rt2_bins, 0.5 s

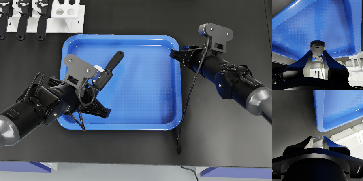R 400 -141 75, 67 27 -69, 4 92 40, 23. L 282 118 86, 49 -32 -81, 50 86 -4, 23. Camera -3 0 846, 35 0 -94, 1 -100 0

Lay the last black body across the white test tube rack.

0 118 158 151 174 174 111 219 158 99 140 123 124 68 255
